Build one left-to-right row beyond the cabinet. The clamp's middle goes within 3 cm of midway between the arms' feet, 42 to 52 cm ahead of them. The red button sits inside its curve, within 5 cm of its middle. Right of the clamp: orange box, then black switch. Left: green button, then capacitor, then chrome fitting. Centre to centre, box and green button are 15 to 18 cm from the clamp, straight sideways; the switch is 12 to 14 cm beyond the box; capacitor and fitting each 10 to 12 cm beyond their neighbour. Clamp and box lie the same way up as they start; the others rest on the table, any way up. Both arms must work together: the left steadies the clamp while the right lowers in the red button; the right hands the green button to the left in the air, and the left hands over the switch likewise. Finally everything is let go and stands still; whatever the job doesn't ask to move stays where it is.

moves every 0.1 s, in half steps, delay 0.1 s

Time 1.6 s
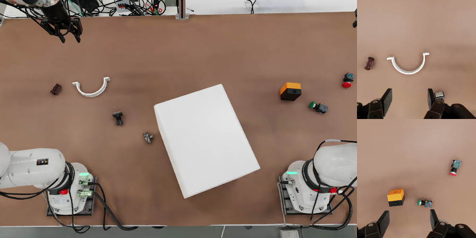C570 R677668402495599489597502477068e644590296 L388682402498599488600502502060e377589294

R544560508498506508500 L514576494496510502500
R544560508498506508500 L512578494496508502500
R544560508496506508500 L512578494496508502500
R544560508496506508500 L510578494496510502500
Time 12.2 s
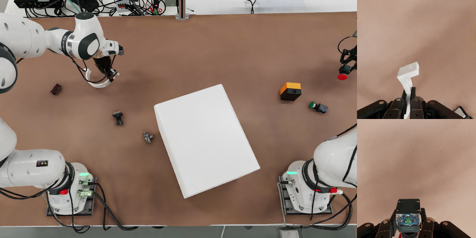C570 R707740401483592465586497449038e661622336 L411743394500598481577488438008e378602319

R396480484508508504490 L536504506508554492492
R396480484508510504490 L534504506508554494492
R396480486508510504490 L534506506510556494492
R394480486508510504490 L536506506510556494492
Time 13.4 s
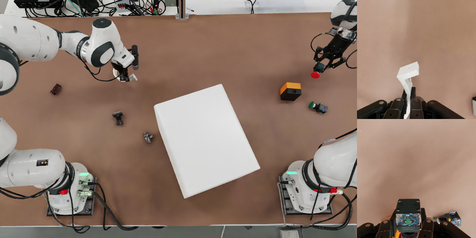C570 R671735401481592466582496443038e648609328 L433743394504600492504492400008e380603321

R396480484508512506490 L542504512512556496492
R396480484508512506490 L542504514512556498492
R398480484508512506490 L544504514512554498492
R398480484508510504490 L546504514512554498492
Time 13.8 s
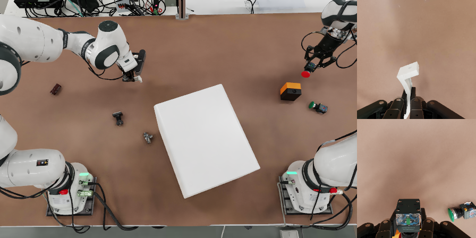C570 R659734401480592467580496440038e644607326 L439743394505600496476498403008e381603321

R400480484508510504490 L548504514512554498492
R398480482508510506490 L548504516512556498492
R400480482508512506490 L548504518512556498492
R400480482508512506490 L550504520512556500492
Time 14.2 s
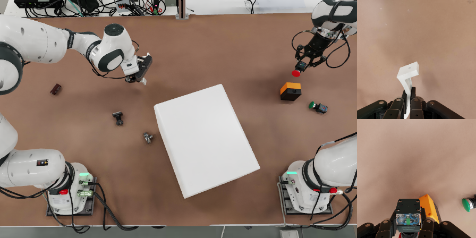C570 R646732401480593468579496438038e641604323 L446743393506600500450503414008e381604323

R402480482508512506490 L552504520512554500492
R402480482506512506490 L554504522512554500492
R402480480506510506490 L558504522512554500492
R404482482506510506490 L558504522512556500492
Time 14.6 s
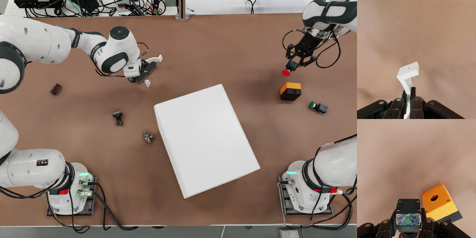C570 R634731401479593469577496436038e637603321 L453744393507600504428508431008e382606324

R404484482506512506490 L560504522514556502492
R404484482506512506490 L560504522514556502492
R430486480506510506490 L546504520510538502492
R436488480506510506490 L542502520510534502492
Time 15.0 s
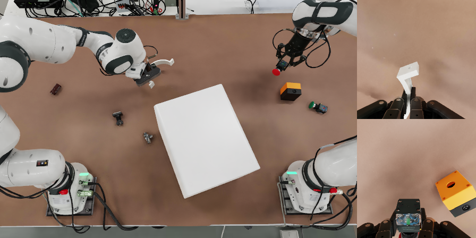C570 R622730401479593470575496434038e635602320 L460744394508599507413511453008e383608326

R440488480506510506490 L538502522510534502492
R440488480506510506490 L538502522510534502492
R452488480506508506490 L530502520508524502492
R454488480506508506490 L530502520508520502492
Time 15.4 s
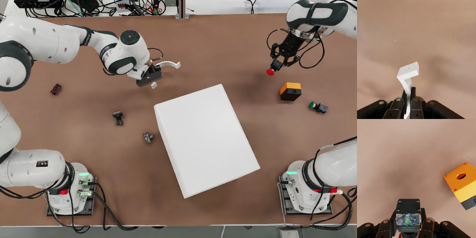C570 R616730401478593471574496433038e633602320 L463744394509599509406512467008e384609327

R460490482506508506490 L526502520508520502492
R460490482504508506490 L526502520506518502492
R462490482504508506490 L526502520506518502492
R462490482504508506490 L524502520506516502492
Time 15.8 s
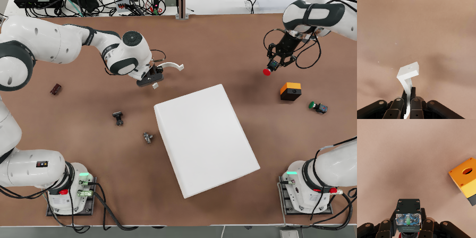C570 R613729401478593471573496432038e632602319 L466744394510599510404512475008e384610328

R462490482506508506490 L524502520506516502492
R462490484506506506490 L524502520506516502492
R468490482506506506490 L520502520506512502492
R474490482504506506490 L518502520506508502492
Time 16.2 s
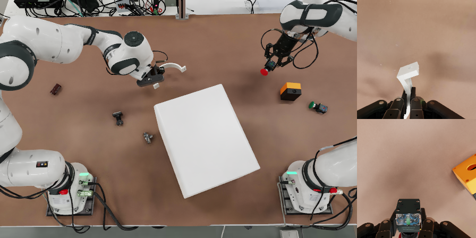C570 R610729401478593472573497432038e632602319 L467744394510599511402512482008e385610329

R480490482504506506490 L514502518504504502492
R482490482504506506490 L512502518
R482490482504506506490 L510502518
R482490482504506506490 L510502520
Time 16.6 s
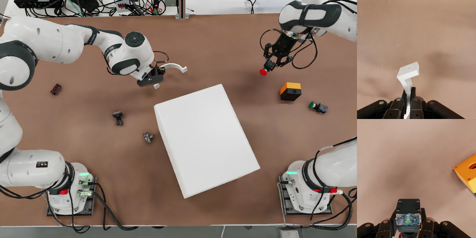C570 R609729401477593472573497431038e631601319 L468744395510599512402512483008e385611329

R486492480504506506490 L510502516
R492494480 L506504510
R498498484 L502502504
R500500492
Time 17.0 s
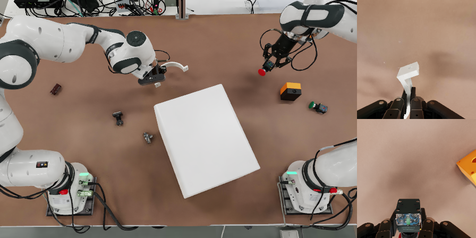C570 R607728399474593474571500429038e632600316 L469744397510599512402512485008e385612330

hold
R500504504 L498496498
R500504506 L498496498
R500504506 L498496498
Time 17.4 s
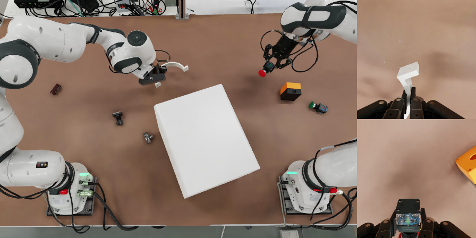C570 R607728398474593474571500429038e632599315 L470745397509599512402511484008e385613331

R500504506 L498496498
R500504506 L496496498
R500504506 L496498498
R500504506 L496498500
R500504506 L496498500
R476504506 L510498500504516502492
R452504506500502500490 L526498500508532502492
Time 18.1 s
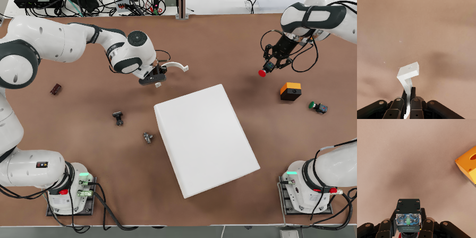C570 R607728398474593474571500429038e631599315 L470744397509599513402511485008e386613331

R432504506 L540498500510546504492
R422504506498506498490 L550500500512554504492
R418502506498508496490 L556504504512556504492
R418502508498510496490 L558510504510556504492
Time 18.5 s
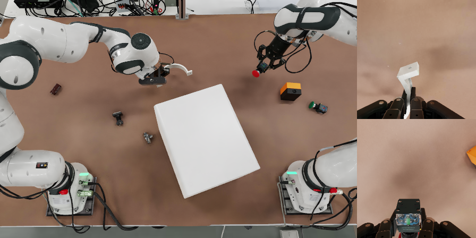C570 R596728398473593475571501429038e629599316 L475743396509598518401508508008e387613331

R420502508498510496490 L560516506510556504492
R420502508498510498490 L560522506510556506492
R416504508498510498490 L556548506508552506492
R410504508498512498490 L552570506508548506492
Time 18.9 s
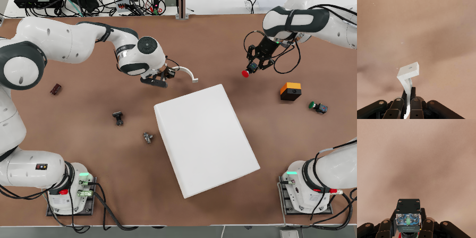C570 R584728397472593476569502428038e626600316 L482743396511597522406502534008e390616332

R422504510498510496490 L542576508504538504492
R424504510498510496490 L532578508500526500492
R426502510498510498490 L524572508498516498492
R422502510498510498490 L516558510498510496492
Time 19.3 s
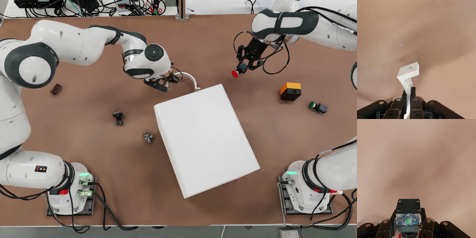C570 R572728397472593476567501426038e623601317 L485752396510597523411498546008e393621336

R420502508498510498490 L514548508500508496492
R412504508498512498490 L514532506500508496492
R404504508498512498490 L514522504500506496492
R400504510498512498490 L514514504500504496492
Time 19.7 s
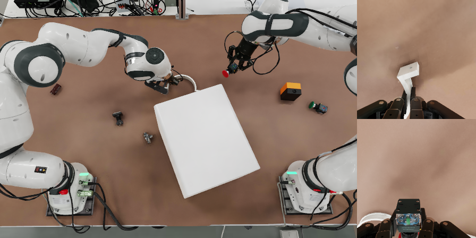C570 R560728397471593477564502423038e620603319 L486757397511597523412499548008e394625338

R422504510498510498490 L512512504
R420504510498510498490 L510514502
R418504510496510498490 L510514502
R406504510496510498490 L508514500
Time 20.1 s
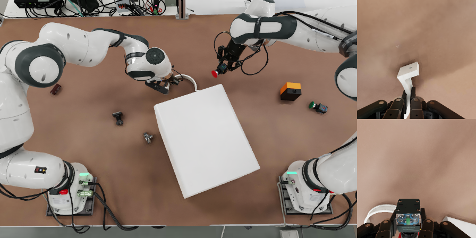C570 R548728397470593478562501422038e615606320 L486757397511597523412499548008e395625338

R422504510498510498490 L508512500
R418506510498510496490 L504508500
R418506510498510496490 L500506500
R418504510498510496490
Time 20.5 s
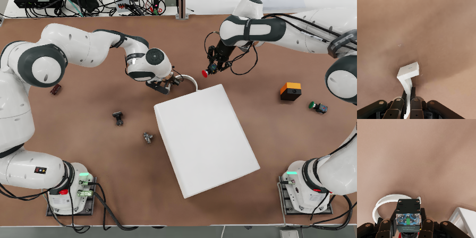C570 R536728397469593478560501420038e611609322 L487758397513597523413500549008e395626339

R424504510498508496490
R446506510500506496490
R458506512500506496490
R466506512500506496490
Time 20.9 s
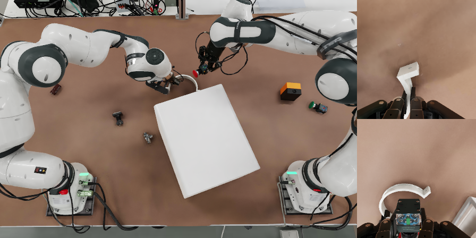C570 R526728397468592478558501419038e608612323 L487758397513597523413500549008e395626339

R468504510500506496490
R468504508500506496490
R470504508500506496490
R472504508500506494490
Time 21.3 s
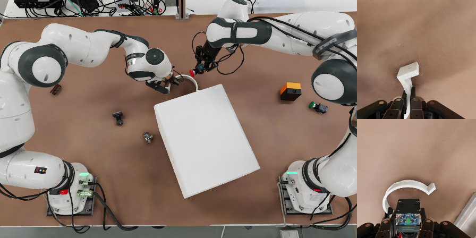C570 R522728397467592479557501418038e606613324 L487758397513597523413500549008e395626339

R474506508500506494490
R474506506500504494490
R480506506500504494490
R486506506500504494490
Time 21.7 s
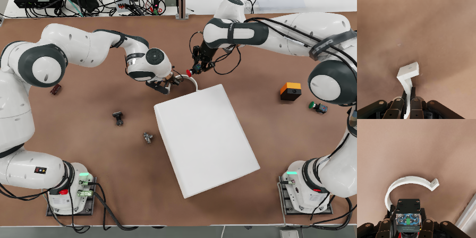C570 R519728397467592479556501417038e605614324 L487758397513597523413500549008e395626339

R492504508500504494490
R496504508500504494490
R498504506500502494490
R498504506500502494490
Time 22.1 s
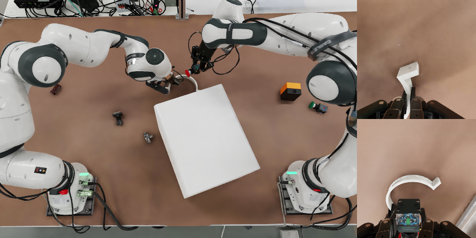C570 R518729398467592479555501417038e604615325 L487758397513597523413500549008e395626339

R500504504500502494490
R502504504
R504502502
R504502500
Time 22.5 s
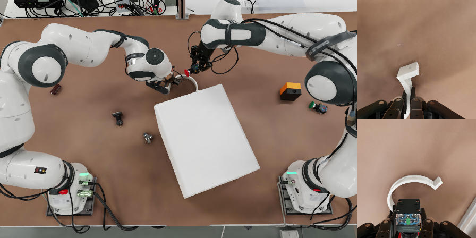C570 R517729398468592479554500416038e604616325 L487758397513597523413500549008e395626339

R506500500
R504500500
hold
hold
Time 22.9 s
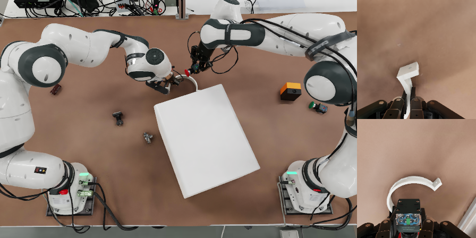C570 R518729399469593479555500416038e603616325 L487758397513597523413500549008e395626339

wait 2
R490526492
R480552484
R470578480
R472568486
R470574486
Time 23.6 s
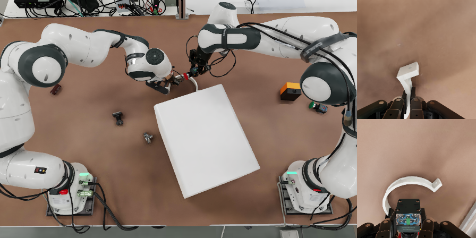C570 R515737395470593478556498417038e601619326 L487758397513597523413500549008e395626339

R468574488
R464578488
R468562492
R470552494
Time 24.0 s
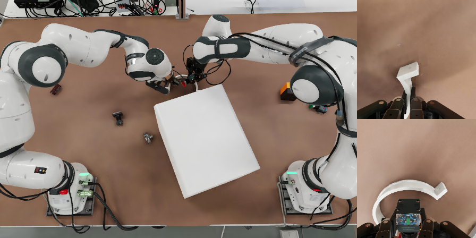C570 R513747393471593479556498417038e598623328 L487758397513597523413500549008e395626339

R474544498500502506490
R478532500500504506490
R482528502500504506490
R484520502502504506490
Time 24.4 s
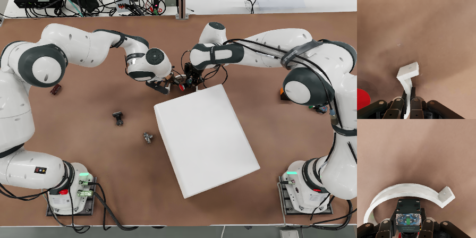C570 R511755392472593478556498417038e595628330 L487758397513597523413500549008e395626339

R484516502502502506490
R484510500500502506490
R484506500500502506490
R486502502500502506490
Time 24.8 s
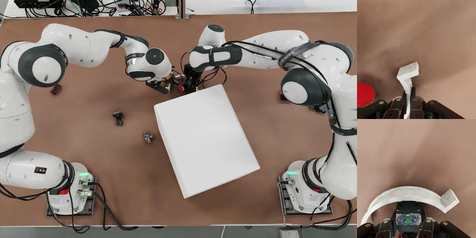C570 R510757392472594479556498417038e595629330 L487758397513597523413500549008e395626339

R488500502500502506490
R488500502500502506490
R490500500500502506490
R490502500500502506517
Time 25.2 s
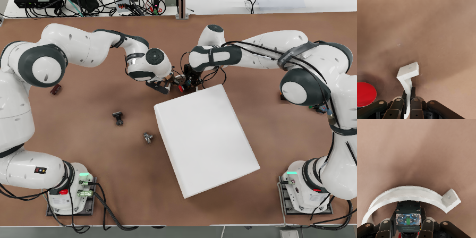C570 R510757392471593479556499417038e594630330 L487758398513597523413500549008e395626339

R492502500500502506517
R496500500498502504517
R500498500498502504513
R510474506 L498502498498500500518
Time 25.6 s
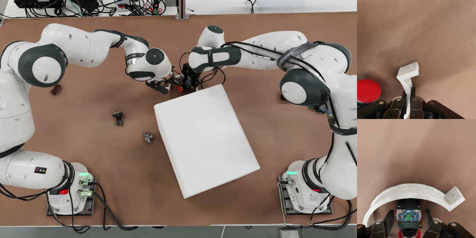C570 R508757392469593480554499416055e595630331 L487758398513597523413500549008e395626339

R520452510 L498502498498500500518
R528426512 L498502498498500500518
R534404510 L504496498500500498509
R500500500500500500500 L500500500500500500500
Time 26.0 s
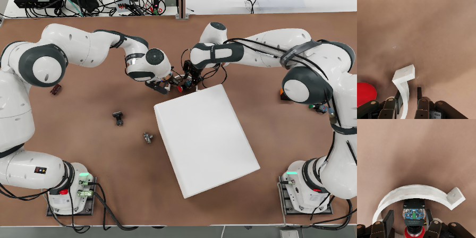C570 R510751396467593480553501415055e596629331 L486759398511597522413499549026e395627339

R500500500
R498522492
R498514494
R498504498
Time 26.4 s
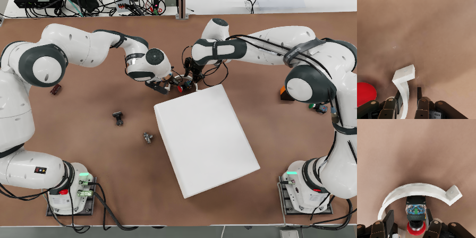C570 R510751396467592480552500415055e597628331 L486759398511597522413499549026e395627339

R496498500
R496498500
hold
hold
hold
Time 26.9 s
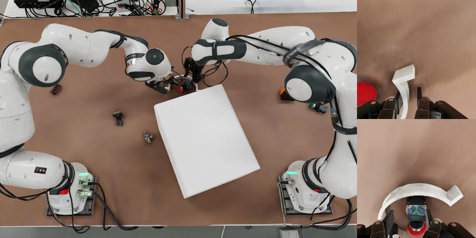C570 R510751396467592480553501415055e597628331 L486759398511597522413499549026e395627339

hold
hold
R504502502
hold
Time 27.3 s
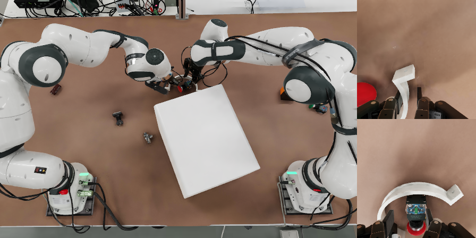C570 R510751396468593481553501415055e596628330 L486759398511597522413499549026e395627339

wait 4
R504488500 L500494500
R508478502 L500488500
R514462506 L500478500
R520446506 L500470500
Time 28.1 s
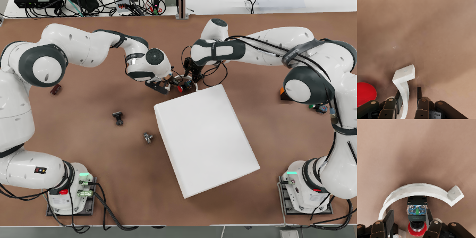C570 R510751397468593481553501415055e597627330 L486759398511597522413499549026e395627339

R530424506500498504500 L500460500
R540406508500496506500 L500450500
R544408504500496508500 L500444500
R554418494504488518500 L502418500
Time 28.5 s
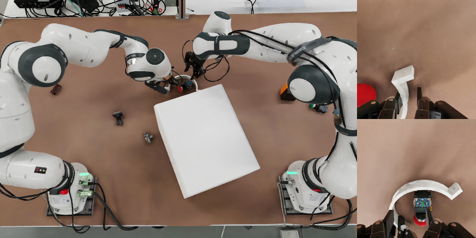C570 R511740401465592482553504415055e600623329 L485759397510597522413498550026e395626339

R560432484508482528500 L500396500
R560450474514476536500 L480386484498492498500
R560462472518476540500 L456388468498486498500
R558470470522476540500 L436412452496480498500
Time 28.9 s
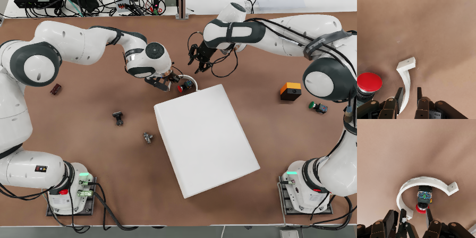C570 R516732403451585483559519422055e607617329 L485750397511597520412500547026e392622337

R556472468524478540500 L424434444494478498500
R554470470526478540500 L420452440494476498500
R552468470526480538500 L426460438494474496500
R552468472528480538500 L432462440496472496500
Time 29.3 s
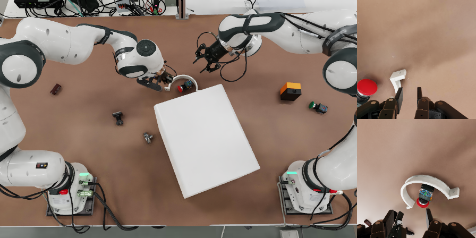C570 R522729402433573486560542432055e617613329 L474746391508598517408501540026e386614332

R550468472530482538500 L434460440496472496500
R550468470532482536500 L434460442496472496540
R548468468532482536500 L434458444498472496540
R548466466530482536500 L432458446498472496540
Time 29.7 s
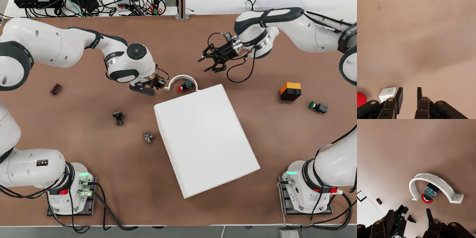C570 R527726403420559491554564445055e626612331 L465746383507599512404503529039e382608327

R546464468532484538500 L430460448498472496538
R546464468532486538500 L430462448500472498524
R544466470534488538500 L428464450500470498511
R540470470534490538500 L430464450500470500500
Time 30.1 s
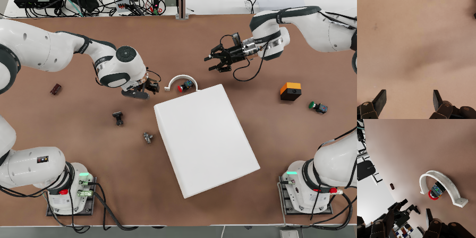C570 R533722402410542494541583462055e634612331 L455746375506599508402505518077e379603321

R538472470534490538500 L430464450502470500500
R536476472534492540500 L428466452502472502500
R534476474534494540500 L426468452502472502500
R532476476534496542500 L424470454504472502500
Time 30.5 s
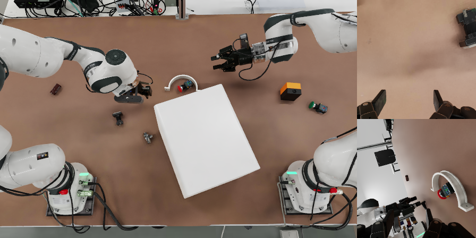C570 R539718401403524497525595480055e641613333 L446745367505600504400505505077e377598313

R532476476534496542500 L422472458504474504500
R528478478530498538500 L420474460506476506500
R524480480526500534500 L416478462506476506500
R512484482516500522500 L414480464508476508500
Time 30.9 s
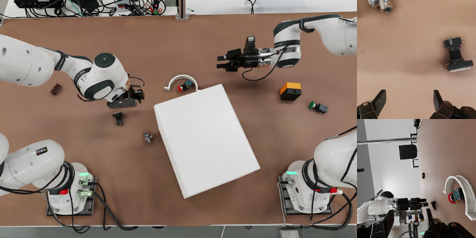C570 R544715400400506498506600497055e648617336 L439743359506600499401506492077e378593303

R502486482508500514500 L410484468508478510500
R496486484502500506500 L422486484512484514500
R492484484 L426486494514486516500
R494486484 L438484496514486514500
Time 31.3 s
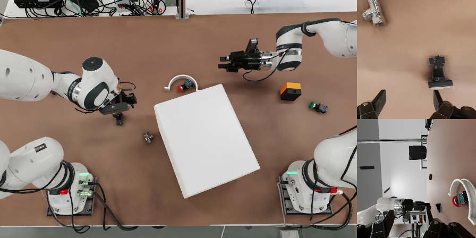C570 R545715400400501499501600500055e651620337 L429743353505600496402505483077e385589291

R496488484 L448486494512488510500
R500492486 L452486494510490510500
R504498486 L456484498510490510500
R506504488 L460484500508492510500
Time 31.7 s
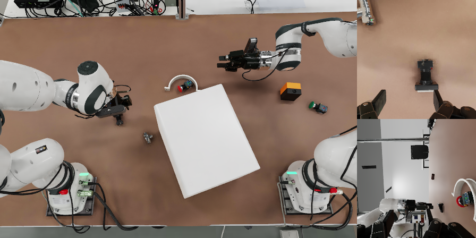C570 R544713399400499499499600500055e651620337 L425743350504600497403503478077e389589284

R504506490 L464484502508492508500
R502504494 L466484502508492508500
R500500496 L466484500508492508500
L468482502510494508500
